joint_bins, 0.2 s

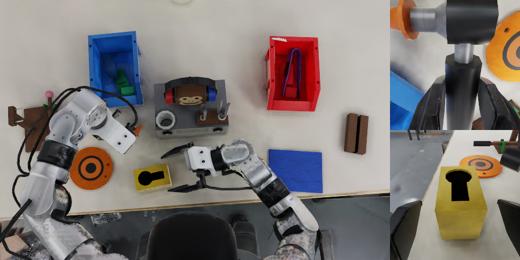R joints -40 -26 33 6 24 8 66, 218 54 62, -20 95 -26, 98 19 -3, 72. L joints -79 61 -60 28 9 -22 -86, 318 199 66, 0 1 -100, -77 63 0, 28. Camera 89 -1 922, 26 0 -97, -2 -100 0

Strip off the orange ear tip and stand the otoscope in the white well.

128 139 133 144 120 116 126 223 128 128 128 128 128 128 128 44
